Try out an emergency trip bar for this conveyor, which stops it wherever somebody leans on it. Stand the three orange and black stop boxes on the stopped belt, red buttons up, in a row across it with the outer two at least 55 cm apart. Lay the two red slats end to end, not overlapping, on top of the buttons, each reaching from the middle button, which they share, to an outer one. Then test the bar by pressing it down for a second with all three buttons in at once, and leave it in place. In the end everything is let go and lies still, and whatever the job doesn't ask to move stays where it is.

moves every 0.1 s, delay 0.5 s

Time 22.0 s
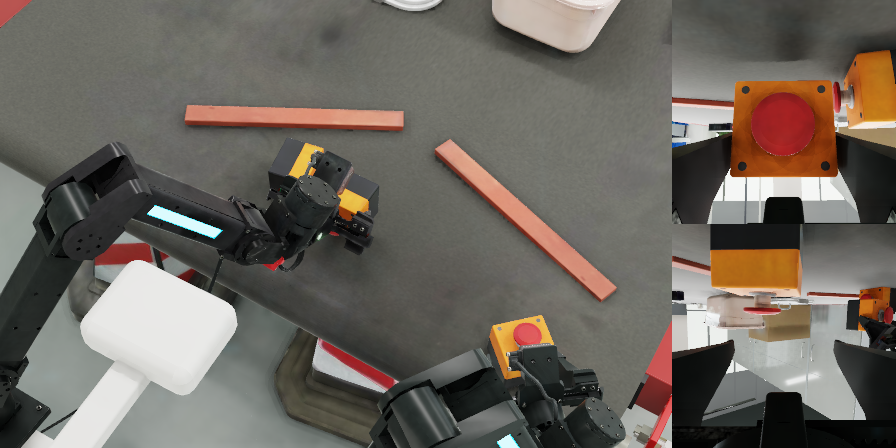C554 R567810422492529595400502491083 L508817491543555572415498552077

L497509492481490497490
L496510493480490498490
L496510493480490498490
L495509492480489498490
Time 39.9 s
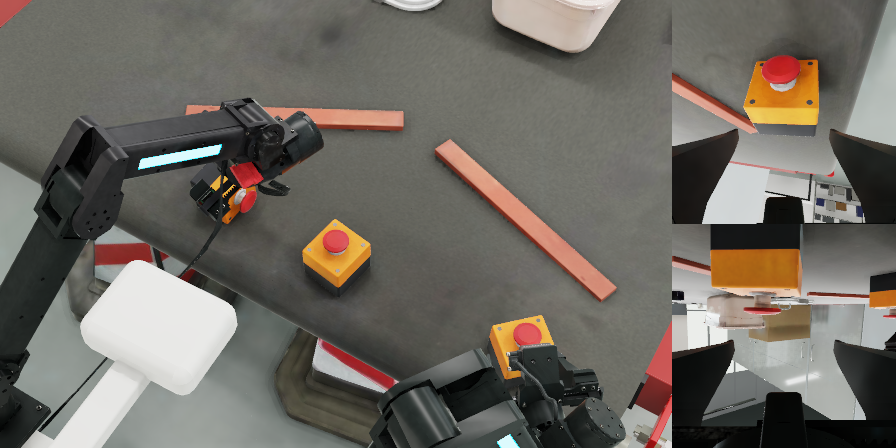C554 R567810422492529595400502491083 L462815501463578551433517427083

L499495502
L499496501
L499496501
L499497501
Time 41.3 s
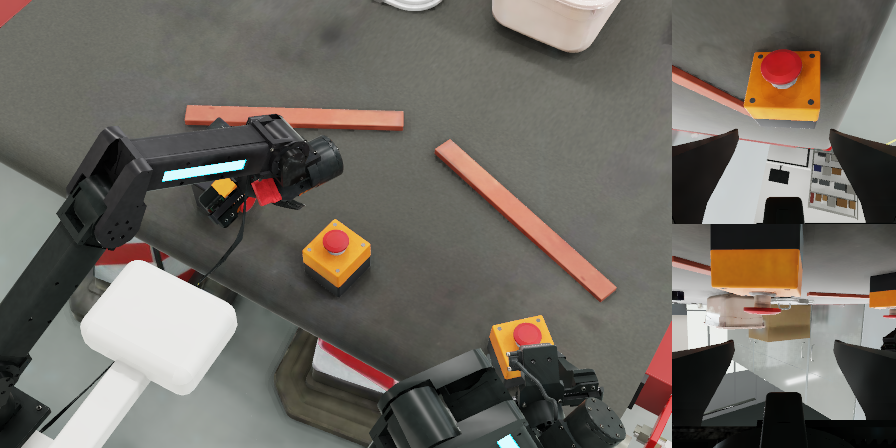C554 R567810422492529595400502491083 L464814501454569557434516427083

L494511508
L497508507
L494510508498498501500
L490514508496496502500
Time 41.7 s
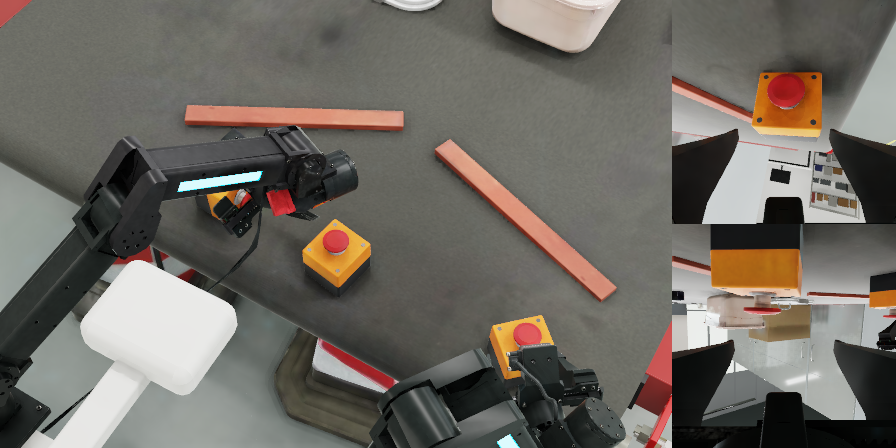C554 R567810422492529595400502491083 L466819501454568556434516427083

L487517509493493503500
L485518509491491504500
L489512504493494503475
L494506498496497501475
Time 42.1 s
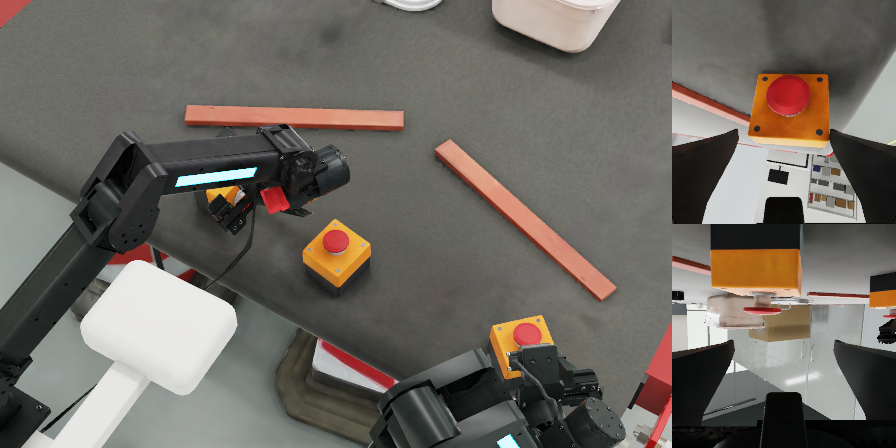C554 R567810422492529595400502491083 L464822504453568556434515426083

L501501497498499499482
L501501498499500499482
L500501498499500499482
L499497498
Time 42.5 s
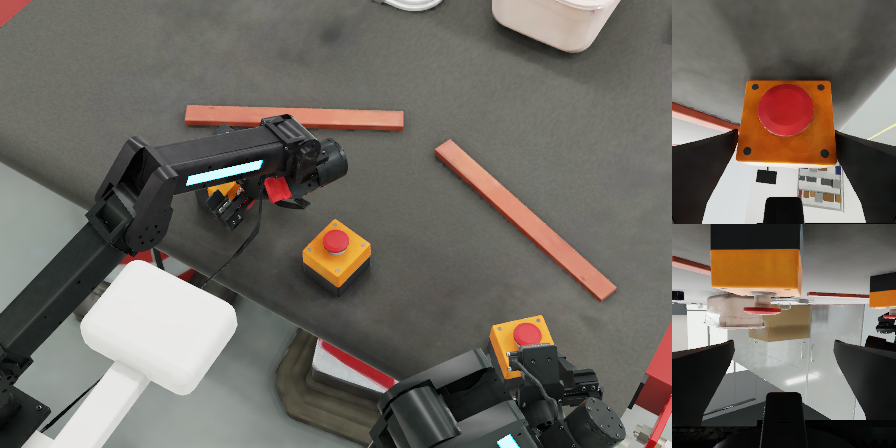C554 R567810422492529595400502491083 L459828508445569546440506420077

L498493498
L496486499
L492479501
L488472501
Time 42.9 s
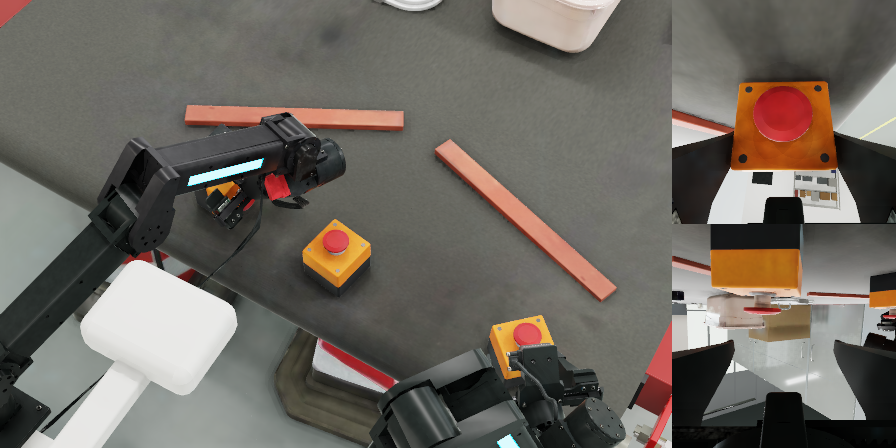C554 R567810422492529595400502491083 L459828507445569546441506420077

L486469501
L490478501
L494489502
L496496501
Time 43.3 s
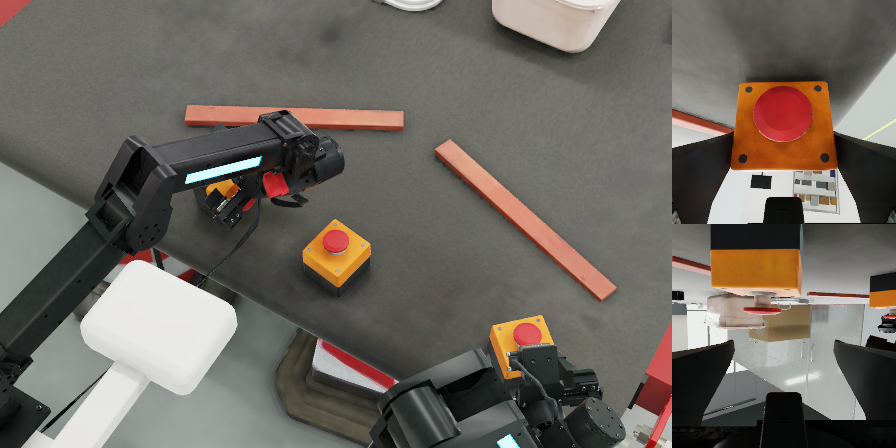C554 R567810422492529595400502491083 L459825506446571544441506419077

L496497501
L497497501
L497496502
L498496502
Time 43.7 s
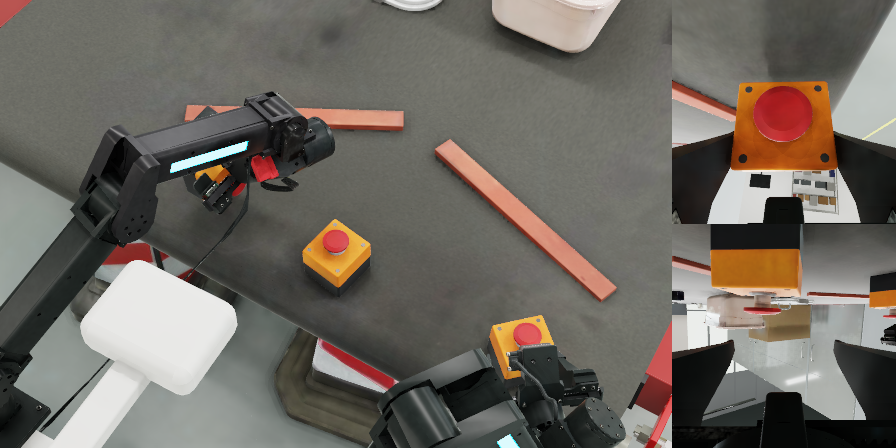C554 R567810422492529595400502491083 L456818507446572544442506419077

L498496502
L499497502
L499497501
hold
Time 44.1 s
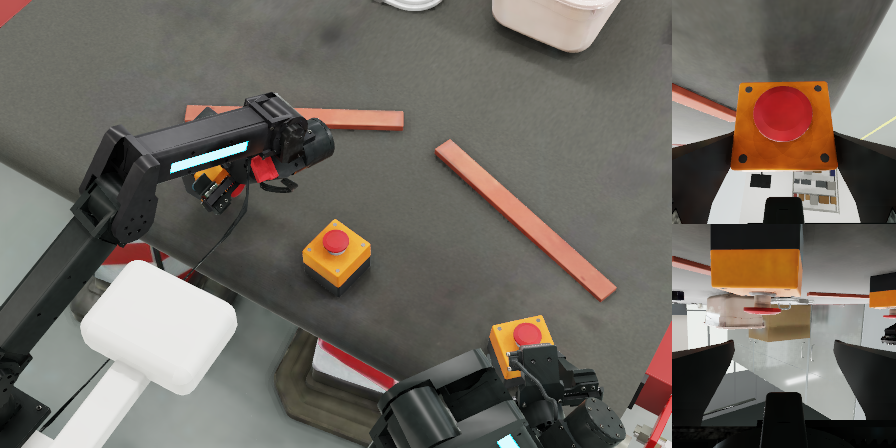C554 R567810422492529595400502491083 L456818506446571544441505419077

hold
hold
hold
hold
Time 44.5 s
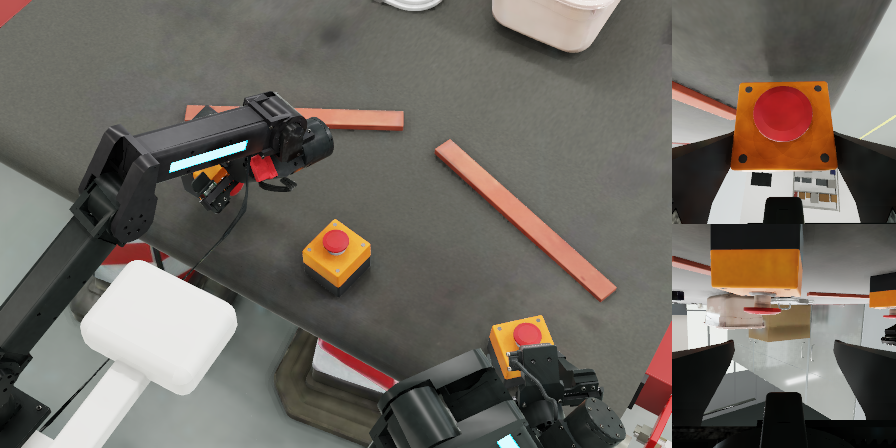C554 R567810422492529595400502491083 L455817507445571545441505419077

L497502501497500495490
L495504502495499490490
L495505504492499484490
L495505505491499481490
L497506504490499480490
L499506504490500479490
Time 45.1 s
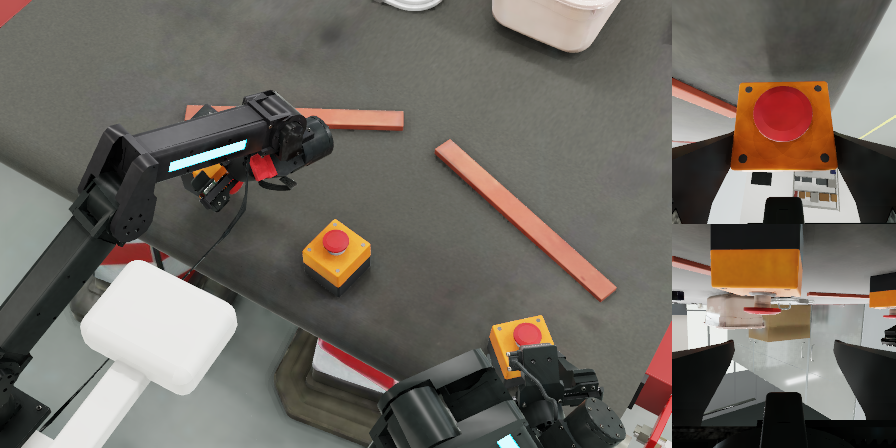C554 R567810422492529595400502491083 L455817506446571545441505420077

L499506503490500479490
L499505504491500479490
L499503504491500479490
L500503504491500478490
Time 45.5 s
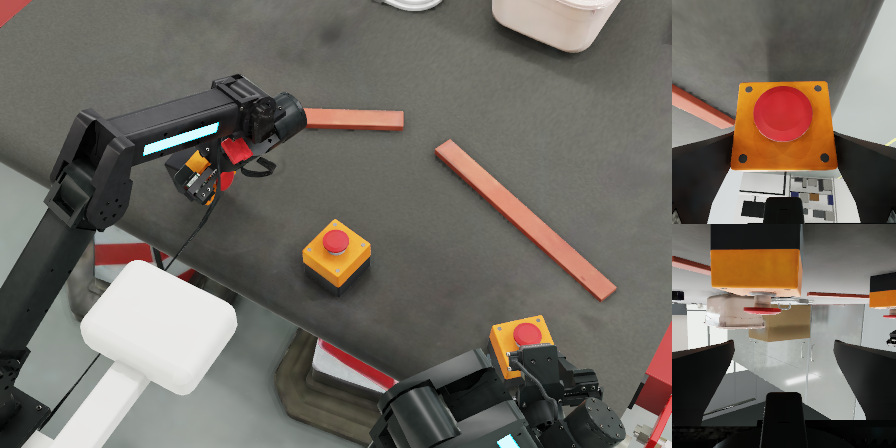C554 R567810422492529595400502491083 L450818508459584535445507417077

L501503504491500478490
L501502504491500478490
L502501504491501478490
L502500504491501477490
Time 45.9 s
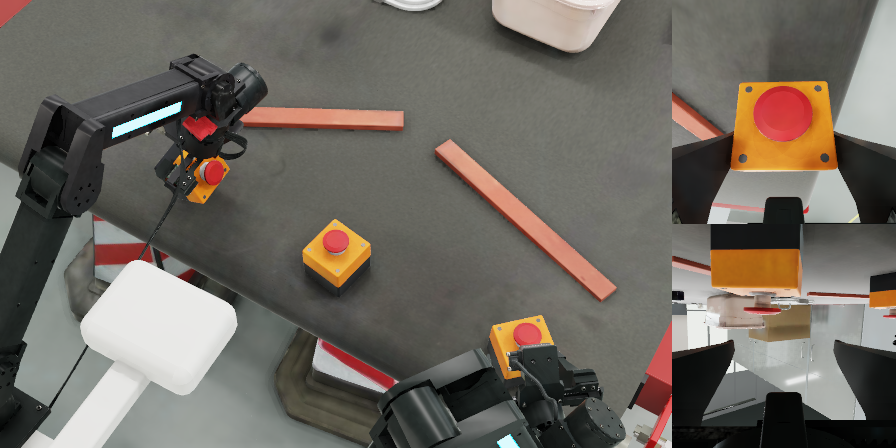C554 R567810422492529595400502491083 L446820509479595522449508415077

L502500504491501477490
L502501504491500477490
L502502503490500477490
L502500503491500477490
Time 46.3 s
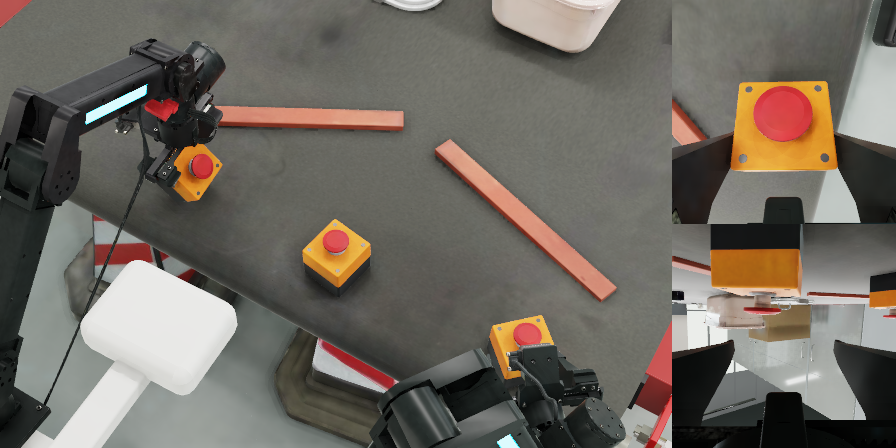C554 R567810422492529595400502491083 L443821511501600510453509412077

L503499503491501476490
L503499504491500476490
L503500504491500476490
L503500503491500476490
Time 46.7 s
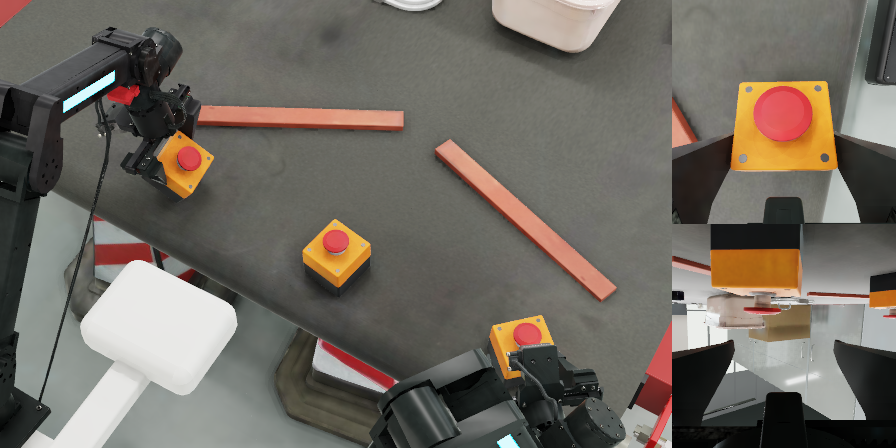C554 R567810422492529595400502491083 L440823512524597498457508410077

L504500503492500477490
L505500502493500479490
L507501502495500483490
L509501502497500487490
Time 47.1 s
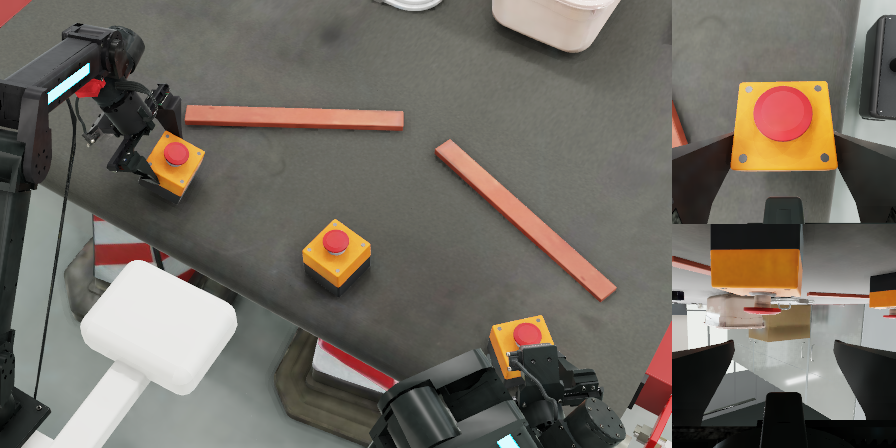C554 R567810422492529595400502491083 L437824514545588487461507408077

L510498502499499490490
L510499501499499492490
L509501502500499493490
L508503501500499493490
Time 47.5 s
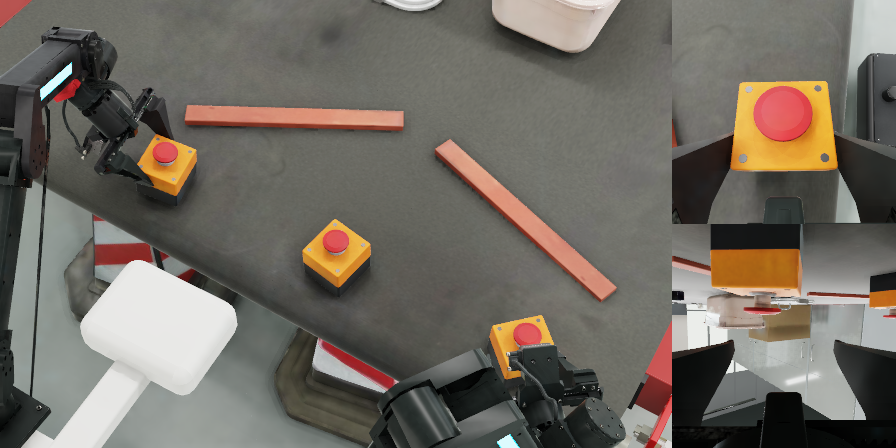C554 R567810422492529595400502491083 L434827514559578479462504408077

L508506501499499494490
L506505501499500495514
L506504501499500496507
L506502501500500496506
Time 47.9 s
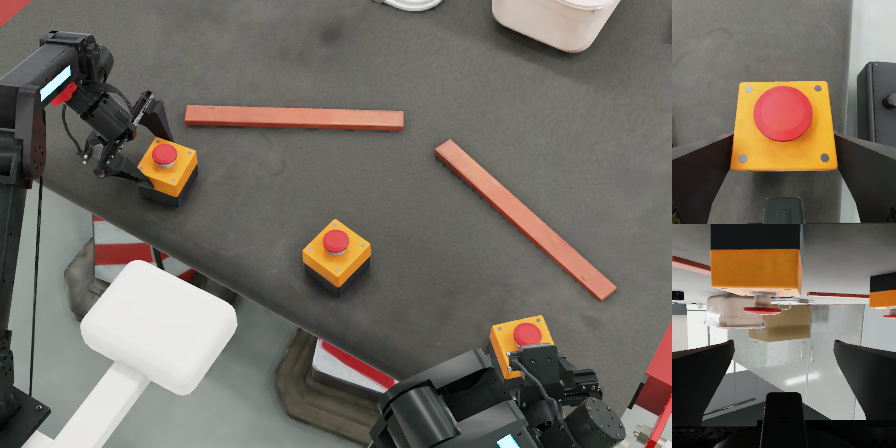C554 R567810422492529595400502491083 L435828515562575479462505408077

L506498501500499496500
L506498502500499496500
L506498501500500496500
L506498501500500496500
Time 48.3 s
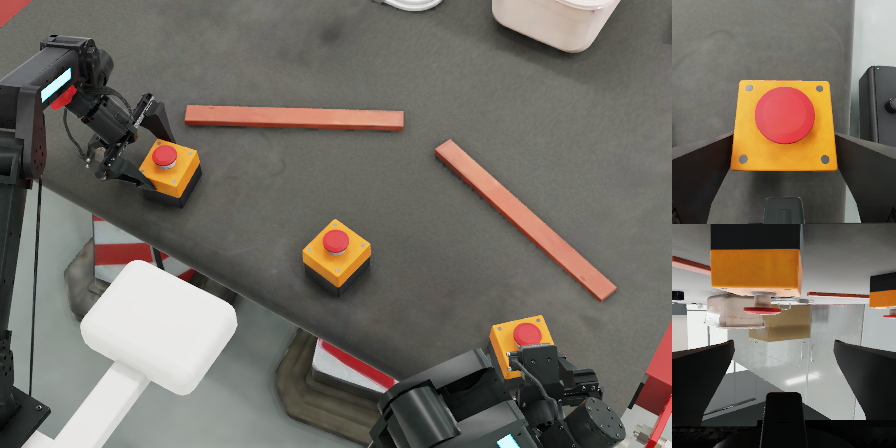C554 R567810422492529595400502491083 L435830514564574478463505407082

L504499501
L502500501
hold
hold
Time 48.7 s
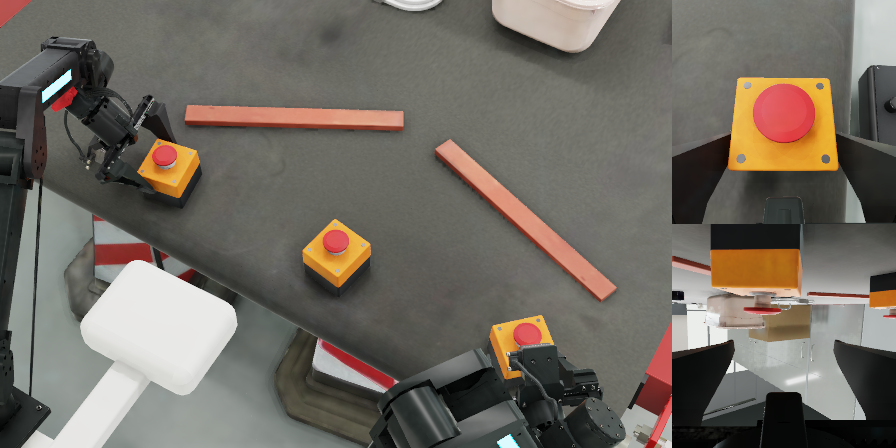C554 R567810422492529595400502491083 L436830515565573479463506407083

hold
hold
R501501509 L498492500
R502502517498500500500 L496483500
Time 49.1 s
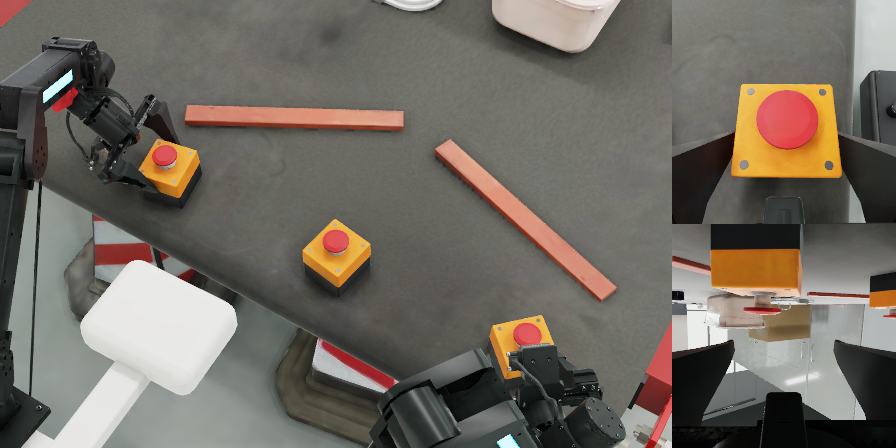C554 R567810422492529595400502491083 L437830515566572478463506407083

R502503525496501500500 L494473499
R501504529495502501500 L492466499
R500504531495503502500 L494468498504502501500
R500504533494503502500 L498474497507506501500
R500503534494503502500 L504478498511510502500
R501504533494503502500 L508480497513513503500
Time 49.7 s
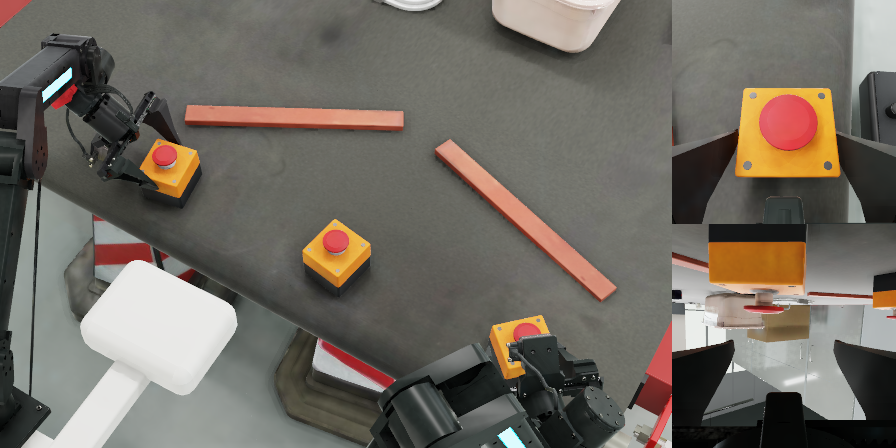C554 R568810428491530595401503490083 L437826515566572478463506407083

R502506533494503502500 L513481500516514503500
R504507533495502502500 L514483503517514503500
R505508532495502502500 L514488506518514503500
R505509532495503501500 L514490509518514503500
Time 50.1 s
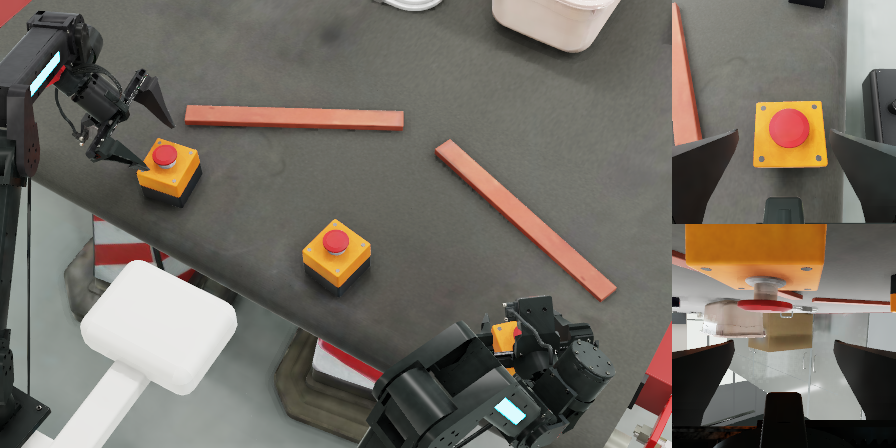C554 R568809442493536593400502491083 L436815515565573480458514410083

R506510532495503501500 L515493511519514502500
R506511531496502502500 L515495512519514502500
R507511528496502502500 L515498514518514503500
R507512526496502501500 L516498515519514503500
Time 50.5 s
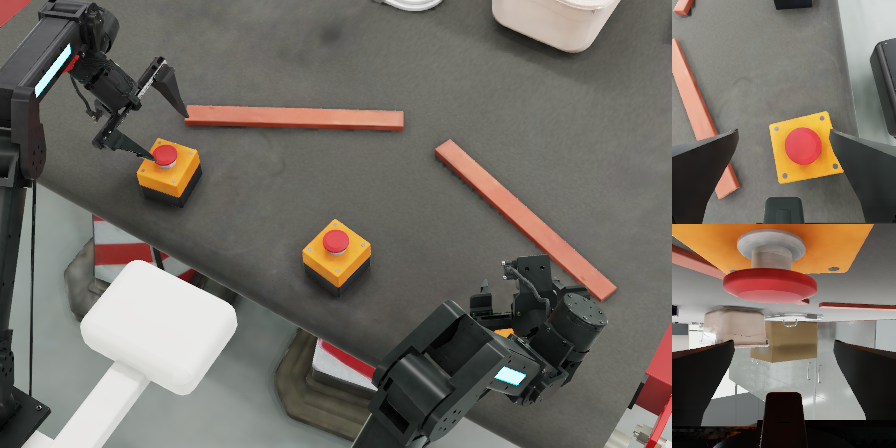C554 R569810455493540591400501492083 L442809515561578484442529424083

R506511525496502501500 L516503515518514503500
R506512523496502501500 L516505516518514503500
R506512520497501501500 L516506517518514502500
R506512519497501501500 L515506518519515502500
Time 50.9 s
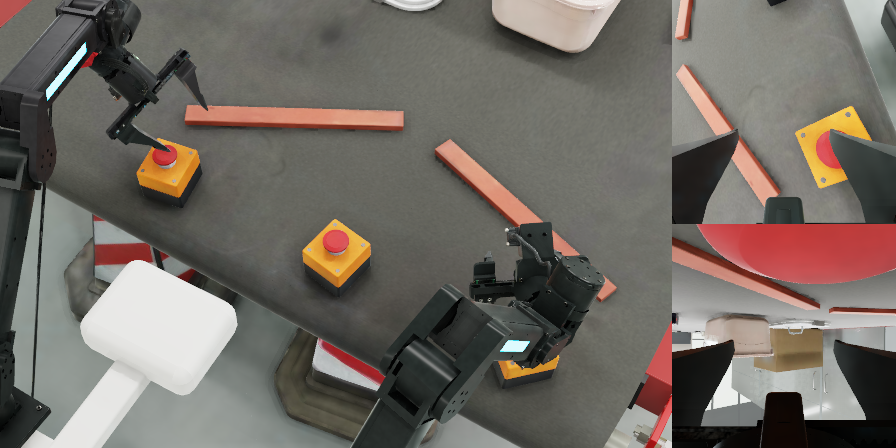C554 R572813467495544590400500494083 L448807519558581491430544444083

R506511517497501501500 L515506519519515503500
R505511517497501501500 L516506519519514503500
R504511515497501501500 L516508519519514502500
R504512514497502501500 L515508520519514502500
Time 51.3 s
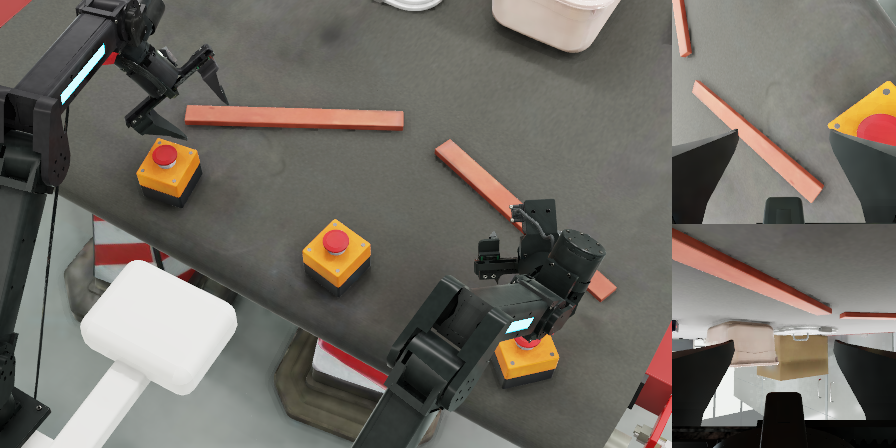C554 R575815477495547588400500495083 L455808524556583498421552467083

R504511513498502501500 L514508520519514502500
R504511512 L515508520519514502500
R504511511498501501500 L515508520520514502500
R504510510497501501500 L514509519520514502500
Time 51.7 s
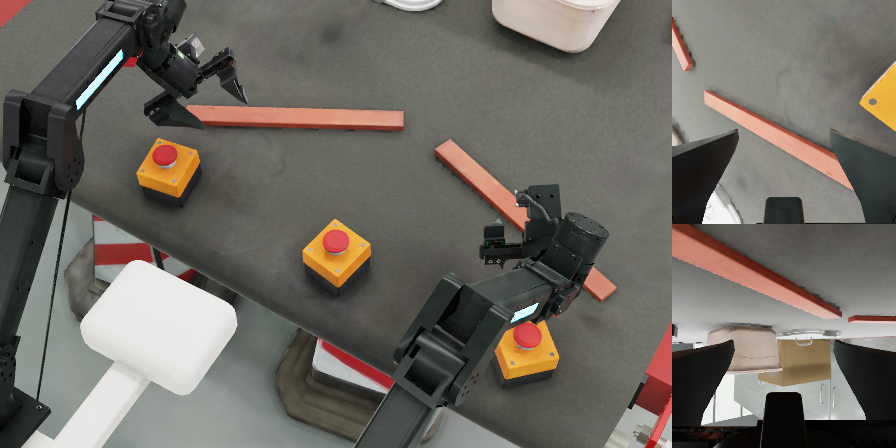C554 R577817484496549587400500495083 L462811529555583506417555494083

R503510509497501501500 L514508519520514502500
R502511508 L513510519519514502500
R502511508 L513510518519514502500
R502511508 L513508518520514502500
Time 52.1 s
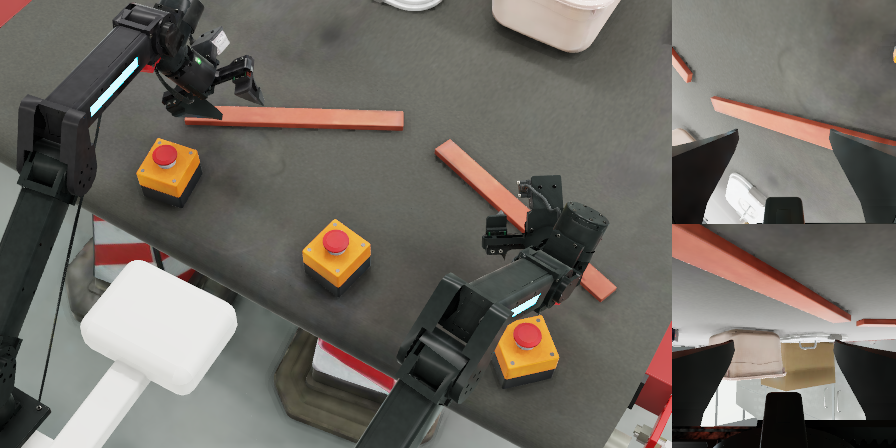C554 R579819489496549587400499496083 L468815535556582513418553521083

R502510507 L512507518520514502500
R502510506498501501500 L512506517520514502500
R502510505 L510507515519514502500
R501510505 L509506514519513501500
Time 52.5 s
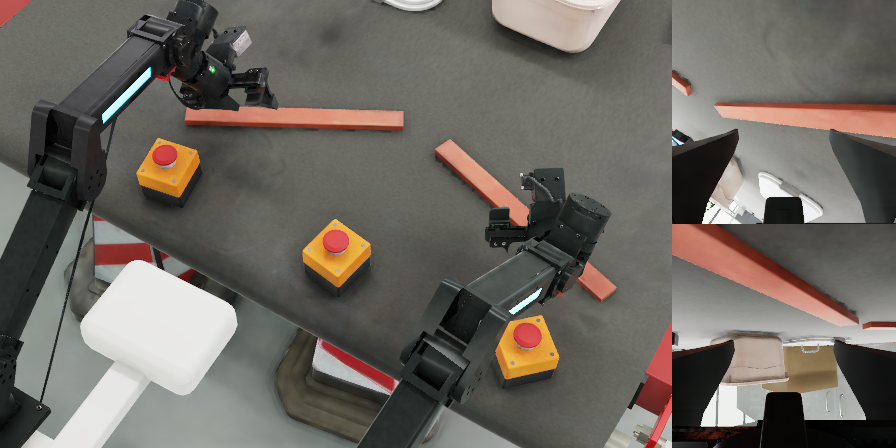C554 R580821492496551586400499497083 L473819540558579520423545546083

R500509503 L507502511513509500500
R500509502 L506501509512509500500
R501509503498501500500 L506502507512509500500
R501509503 L506502506511508500500
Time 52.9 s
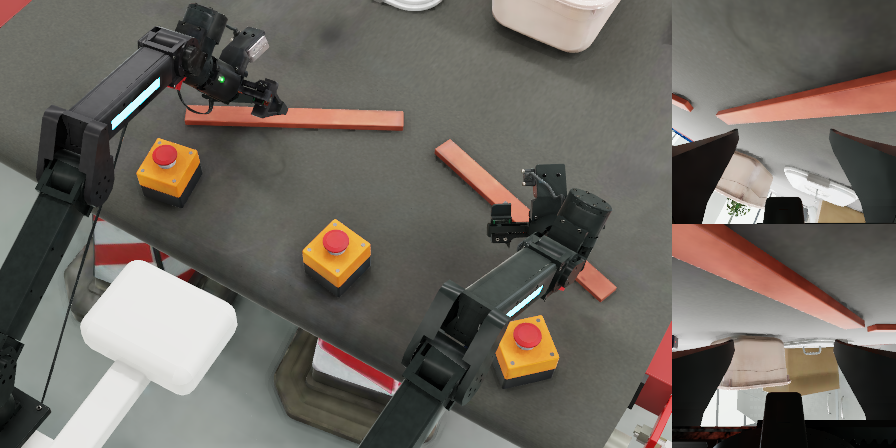C554 R581822495497551586400499497083 L477823544561575526433531567083

R500509502 L505503505511509500500
R500509502 L506502506513511500500
R501509502 L505504505511509500500
R501510502498501501500 L503505504512509501500
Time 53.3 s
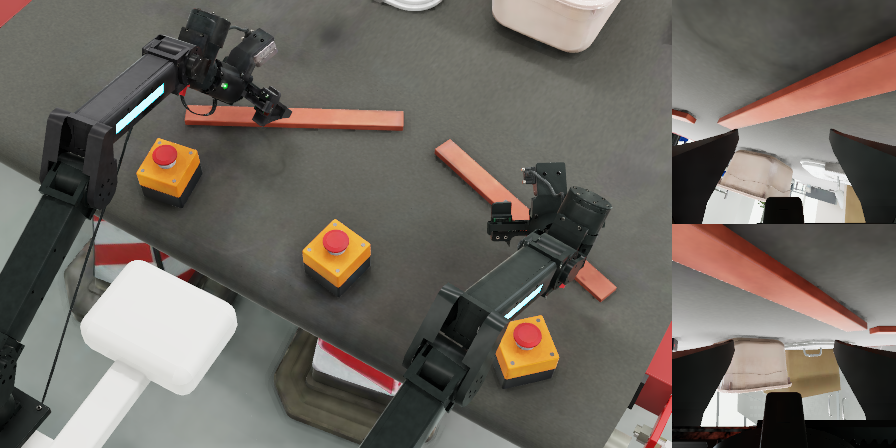C554 R582823496497552586400499497083 L479825547564571530441520578083

R501511502 L502505503514511501500
R500510501 L502500503511508500500
R499509500 L502492505507504498500
R499507500 L502490505504501498500
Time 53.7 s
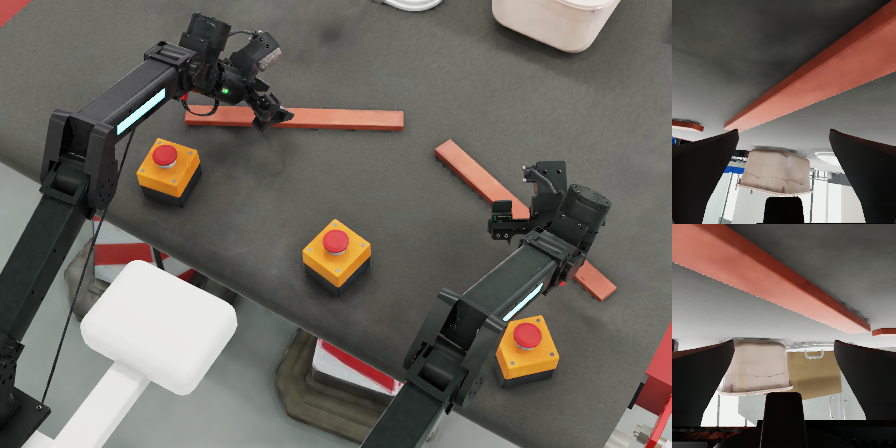C554 R582824497497552585400499497083 L481826549566568532450509586083

R500506500 L501492503503500498500
R500505501 L501493503
R500505501 L501493503
R499505500 L501496502
